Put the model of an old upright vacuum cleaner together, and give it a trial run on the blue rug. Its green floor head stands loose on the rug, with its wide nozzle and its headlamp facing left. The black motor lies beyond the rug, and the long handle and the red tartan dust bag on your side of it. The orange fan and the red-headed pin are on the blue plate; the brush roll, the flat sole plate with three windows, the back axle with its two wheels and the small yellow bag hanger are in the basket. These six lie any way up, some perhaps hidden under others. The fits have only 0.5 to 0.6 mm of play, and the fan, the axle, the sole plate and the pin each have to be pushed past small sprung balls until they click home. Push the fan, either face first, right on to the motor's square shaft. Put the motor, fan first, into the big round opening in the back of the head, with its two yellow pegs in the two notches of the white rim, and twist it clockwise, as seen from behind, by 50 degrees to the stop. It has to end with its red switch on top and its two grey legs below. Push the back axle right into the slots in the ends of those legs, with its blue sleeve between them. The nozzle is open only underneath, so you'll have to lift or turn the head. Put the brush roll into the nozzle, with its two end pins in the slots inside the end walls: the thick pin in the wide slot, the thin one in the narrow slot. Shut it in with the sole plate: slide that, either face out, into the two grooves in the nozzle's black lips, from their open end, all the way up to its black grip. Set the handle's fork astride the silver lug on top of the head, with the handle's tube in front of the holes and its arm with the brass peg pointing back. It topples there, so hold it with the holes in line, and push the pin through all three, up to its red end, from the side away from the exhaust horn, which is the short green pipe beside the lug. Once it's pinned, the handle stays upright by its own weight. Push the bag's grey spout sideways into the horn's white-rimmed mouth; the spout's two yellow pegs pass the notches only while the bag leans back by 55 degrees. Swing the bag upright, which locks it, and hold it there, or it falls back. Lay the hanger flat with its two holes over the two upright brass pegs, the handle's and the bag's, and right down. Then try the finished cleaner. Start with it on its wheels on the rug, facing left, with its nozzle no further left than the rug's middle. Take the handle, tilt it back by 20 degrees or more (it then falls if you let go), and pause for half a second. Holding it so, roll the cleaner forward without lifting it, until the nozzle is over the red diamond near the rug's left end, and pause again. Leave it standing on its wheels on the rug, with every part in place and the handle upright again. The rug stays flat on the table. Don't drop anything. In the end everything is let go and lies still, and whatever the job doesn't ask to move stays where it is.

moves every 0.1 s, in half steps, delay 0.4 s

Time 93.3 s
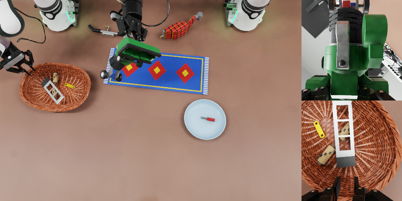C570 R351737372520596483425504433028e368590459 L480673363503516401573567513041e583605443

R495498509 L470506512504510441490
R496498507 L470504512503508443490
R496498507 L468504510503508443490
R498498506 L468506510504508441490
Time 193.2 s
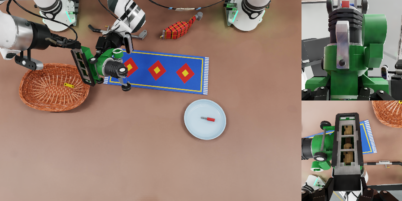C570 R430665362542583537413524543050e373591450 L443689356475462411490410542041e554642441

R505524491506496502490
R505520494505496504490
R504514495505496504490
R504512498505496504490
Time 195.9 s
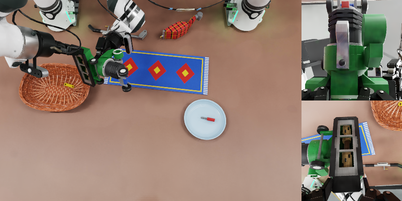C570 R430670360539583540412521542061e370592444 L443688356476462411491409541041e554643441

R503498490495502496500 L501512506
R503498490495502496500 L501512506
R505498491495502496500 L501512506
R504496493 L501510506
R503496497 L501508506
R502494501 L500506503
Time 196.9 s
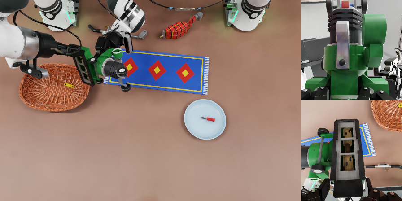C570 R430671359539583539412522543065e370592444 L443688356475462411491410542041e554642441

R495490503 L506506492
R495490503 L506504492
R495488503 L508504496505500504490
R493486502 L508504499508500509490
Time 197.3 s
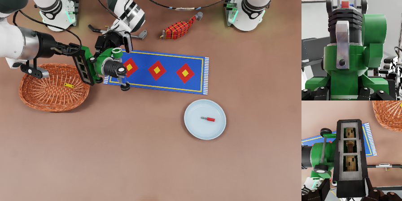C570 R431670359541583538413523543065e370592444 L443688357475462411491410542041e554642441

R493484499 L513506506519502518490
R491480498 L520506511527502527490
R491478495 L524504515535502536490
R489476494 L527500517537504540490
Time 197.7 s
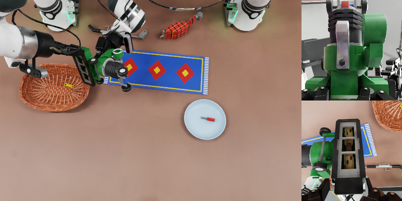C570 R430670359540583538413523543065e370592444 L444688356475462411490409541041e555642441

R489474494 L529498518539502544490
R488472493 L530500520539502544490
R488470490 L530504520539502544490
R486470489 L529504518539500544490
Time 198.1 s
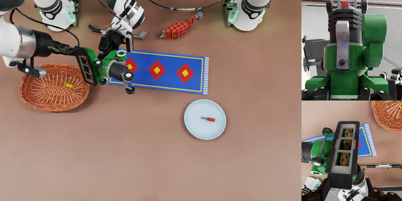C570 R430668358541583538413523543065e370592445 L446691357481470407501405530041e555641441

R484470487 L529504518537498546490
R483470486 L528504520537498546490
R483472486 L526502521535496546490
R483472486 L526502521535494546490
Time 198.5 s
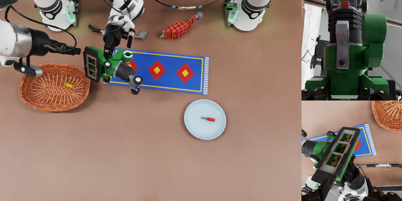C570 R429665357541583537413524543065e370592445 L451692359488484402522403513041e558635441

R483476486503496503500 L528502523533492548490
R482478488503496503500 L527500524532490547490
R482482490503494503500 L525500523530488548490
R481486492502492504500 L524498525530486548490
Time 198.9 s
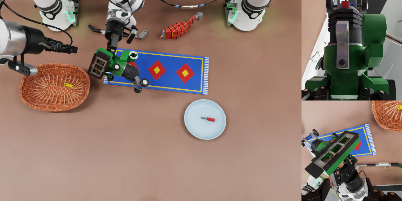C570 R427662356542583537413525543065e370592444 L456694361495499400543410498041e561630440

R481490495500492503500 L524498525528484548490
R478492498499490504500 L524498525528482548490
R477496502499490504500 L524498525526480547490
R477498507496488505500 L523498526526480547490
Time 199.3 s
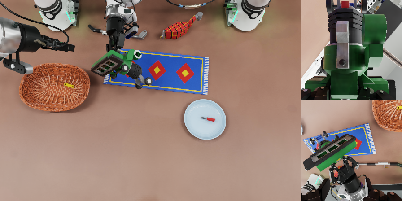C570 R426658356542583537413525542065e370592444 L460696364503515401562422490041e563626439

R477502512496488505500 L521498525525478546490
R478504518495488506500 L521496525523476547490
R477510525495488506500 L519496524523474547490
R478516531492488506500 L519494524522472546490
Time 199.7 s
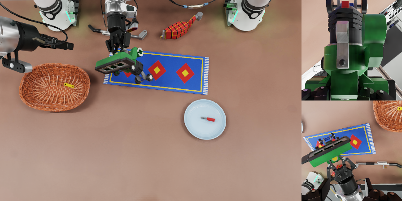C570 R426657356542583537412527539065e370592445 L465698366510529405579439489041e566623438

R478520534492486506500 L517494524522470546490
R481522536492488506500 L517494524520468545490
R482522535492488506500 L514494524520466545490
R485522534492488504500 L512494523519464544490
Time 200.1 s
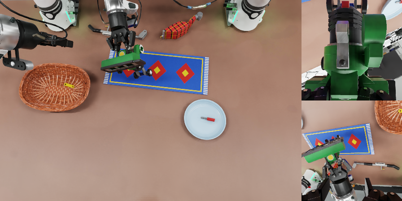C570 R425657358541583537410529533065e370592446 L470700369517543411590457496041e568621437

R488522531490488502500 L509492523517462542490
R489522530490490502500 L509492523517460542490
R492522529490490502500 L509490523516458541490
R494520529492490501500 L509490523515456538490
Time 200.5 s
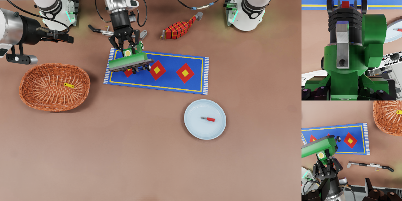C570 R424660363537585538408529526065e373591451 L475702372523555420596474510041e571619436

R496520530492490501500 L511488524514454537490
R496520530492490501500 L511488524515452535490
R498520532492488501500 L513488526513450534490
R499520530490488500500 L514488524513450531490
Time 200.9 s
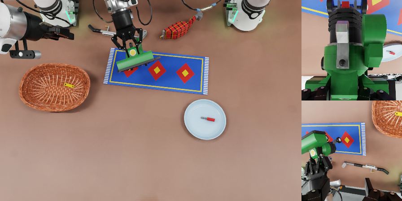C570 R422662368534586537406529518065e376591457 L479704375528566431595489528041e572617435

R500520531490488500500 L514486524512448530490
R499518530492488501500 L513486526513446529490
R498518532490488502500 L513486526511446527490
R498518532492488501500 L511486524511444524490
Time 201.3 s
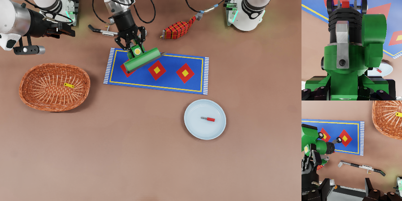C570 R422665372533587536405530512065e378591462 L483705377533575443587499549041e574617433

R499518533492488501500 L511486524509444523490
R499518533492488501500 L510486526511442522490
R500518531492488501500 L510488526510442519490
R500518531492488501500 L510490526509442518490
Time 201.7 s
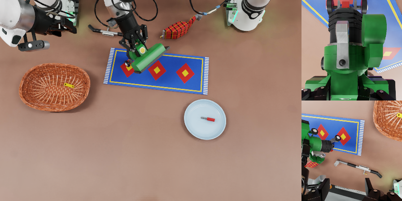C570 R422668377531589535405531504065e380591467 L488707380538582457572503570041e575617431

R498518532492488501500 L509492523509442515490
R498518532492488501500 L508494522507442513490
R498518532492488501500 L502502520507448511490
R499518533490488500500 L497510516505454509490
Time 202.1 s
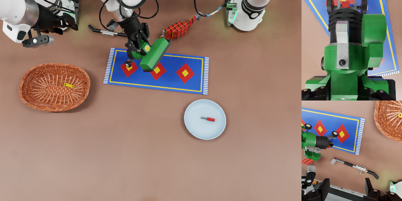C570 R421670381529589534405532497065e382592473 L492707383541587473550503587041e576617429

R499518533492488501500 L490526512504468508490
R499518533490488502500e495510545 L484538510502478507490
R499516533490488502500 L480550509502484507490
R499516533492486501500 L477558509501488508490
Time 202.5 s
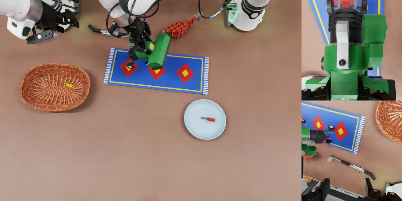C570 R421673386527590533406532490065e383593478 L497708386543589486527501596041e577617427

R498516532492486501500 L475560508501490511490
R496518530492486501500 L478560505500492513490
R496518530493486502500 L479556506501492521490
R498518532493486502500 L481552505502492533490
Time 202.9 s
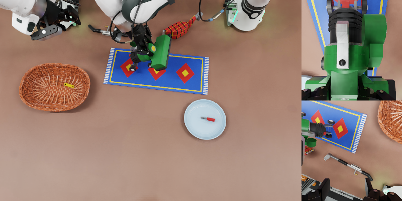C570 R421675391525591531407532483065e384594483 L498714387545589491519500598041e576619426

R499518533492488501500 L481548505505490545490
R499516533492488501500 L488548508505490553490
R499516533492488501500 L494546511506490556490
R499516533490486502500 L496546515506490556490
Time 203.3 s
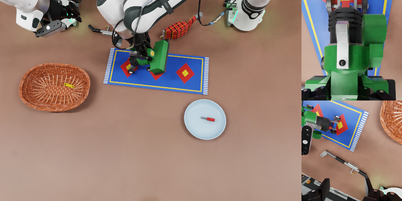C570 R421678395523592531408531476065e384596488 L496725387541591493519499598041e576621424

R499514530492486501500 L492544519506492556490
R499514527493488502500 L486540520505494553490
R498510522494492501500 L485524519506494543490
R500508518494492501500 L483516517507494536490
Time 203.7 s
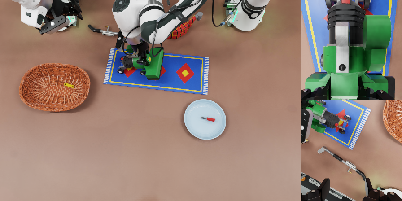C570 R420680399522593530410531469065e384598493 L492735386518598496518501598041e583616421

R500508518494492501500 L480508518505496532490
R502506517496492502500 L475504518504496529490
R500506516496494502500 L473500517506496528490
R501504511496496502500 L475494515505496522490
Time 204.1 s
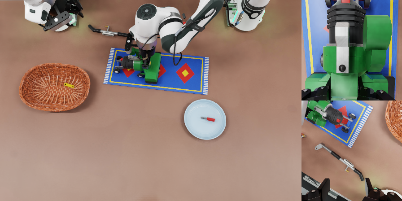C570 R420682403520594528412530463065e383599498 L491744386495600499517502599041e589613418

R501504511496494502500 L477496515505496519490
R501506514496494502500 L477500515506494518490
R502506517496492502500 L477502515506494518490
R502508520494492501500 L477506515506494518490
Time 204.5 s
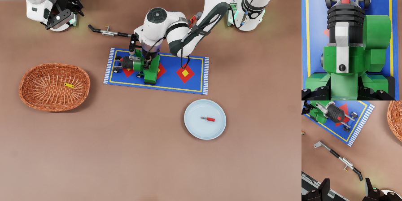C570 R420684405519594528413529460065e383601500 L490747387485599500516503599041e591613417

R501506514494494501500 L479506514505496517490
R501504511496496502500 L480506515506496515490
R501500506 L483506515506496512490
L484506513506494512490
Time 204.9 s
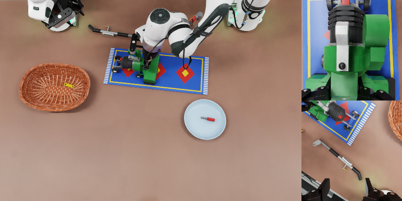C570 R420685407518594528414529457065e383601502 L489747387481598500516504599041e592613416

L484506513507494511490
L486506514507494511490
L486506514505496509490
L487506513505496507490
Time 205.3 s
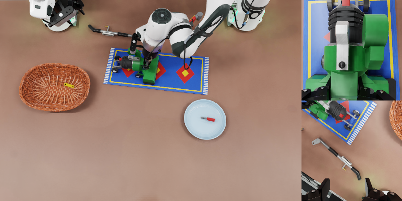C570 R420685408517595527415528456065e382602504 L488747387479598500516504599041e592613416

L490506512505498504490
L493506512
L497506510
L500506510
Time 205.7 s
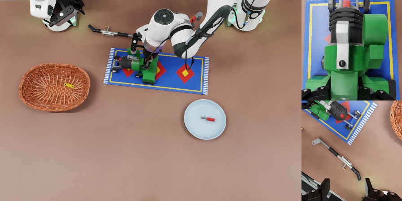C570 R420685409517595526415528455065e382602504 L487746387475597500515504599041e593613416

L501506508
L502506507
L503506505
L505506504
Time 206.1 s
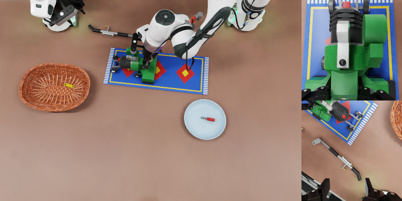C570 R420685409517595526415528455065e382603504 L486746387473596501514503599041e593613415

L505506504
L505506504
L505506504
L505506504
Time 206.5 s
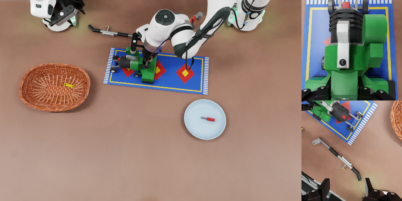C570 R420685409517595526415528455065e382603504 L486746388473596501514503599041e593613415

L505506504
L505506504
L505506504
L505506504
R500500500500500500486 L505506504500500497517
R500500500500500500486 L505506504500500497517
R500500500500500500488 L505506504500500497517
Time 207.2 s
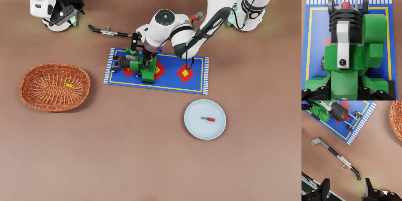C570 R420685409517595526415527455065e382603504 L486746388473596501514503599041e593613415

L503504503500500497514
L504500493
L503498490
L504498488
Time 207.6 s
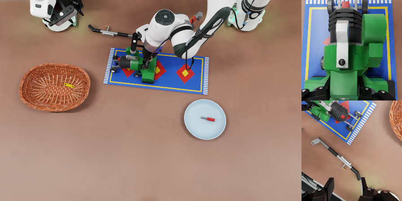C570 R420685409517595526415527455051e382603504 L486747389473596502514502599050e593613415

L504498488
L504498488
L504498488
L504498488
L504496488
L503494487
L506484487497500500500
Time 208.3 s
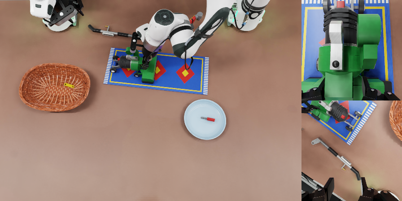C570 R420685409517595526415527455051e382603504 L486747390473596503514501599057e592614415

L507474485
L511456486
L516438487
L519410490
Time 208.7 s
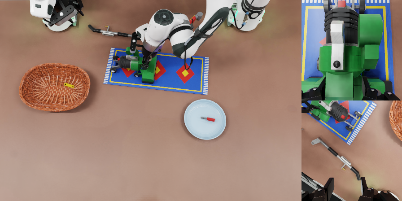C570 R420685409517595526415527455051e382603504 L486747390474596502514501599058e592614415

L524388496498504506500
L524404502496504505500
R514504501497498497500 L543410494495506503500
R527508501494498495500 L557418487494506501500
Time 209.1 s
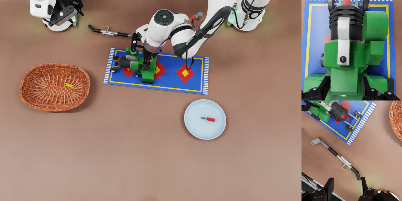C570 R420685409517595526415527455051e382603504 L487745388475597502512501599058e594612416

R529508503495498496500 L549436491497506500500
R555516506491500492500 L559454476496506499500
R577522506486500489500 L565468465496506499500
R586526508484500487500 L563478464496506499500
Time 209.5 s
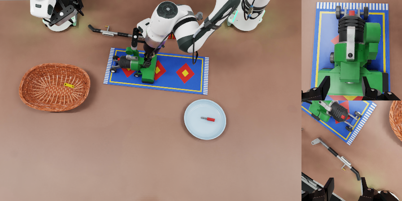C570 R420685408517595526415527455051e382603504 L489734386474597502512501599058e599607419

R592528511482500488500 L565484458497506497500
R595528510480500486500 L567488456495508496500
R598528510480500486500 L566488453495508496500
R572522510486500489500 L549486468496508499500
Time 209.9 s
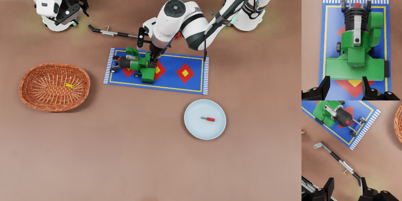C570 R427687408519596521417527452051e380603506 L497729381476597502513501599058e604603422

R573522508486500489500 L551486466496506499500
R580522506486500486500 L556488463494506498500
R593526506483500486500e496504507 L562490455494506498500
R572522510488500490500e496502505 L552488465494506498500
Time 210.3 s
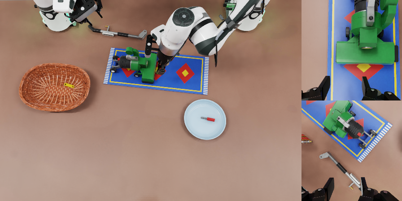C570 R440690409523597512419526448051e380605509 L506730373479598502514500599058e608603421

R575526512488500490500 L556488460494508498500
R584528511487498487500 L559488456495508496500
R594532512486498486500 L564490449495508496500
R587542520488492490500 L572490440494508495500
